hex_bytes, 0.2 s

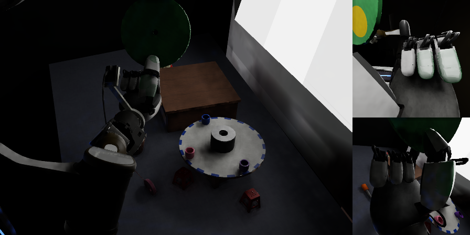R -50 417 711, 59 -65 47, 3 -57 -82, 7, tips 30 89 67, 31 57 70, 19 75 5, 35 73 -7, 50 72 -24. L -74 275 806, 53 66 -53, -10 -58 -81, 63, tips 37 -122 67, 38 -34 72, 19 -76 8, 34 -74 -5, 46 -74 -24. Camera 667, 0 64 77, 100 0 0

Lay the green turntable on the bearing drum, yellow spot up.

800800800800800800FFF80080080080080080080080080080080080080080080072984180F75C6DF7B25E6800800800800800800800800800800800800800800800
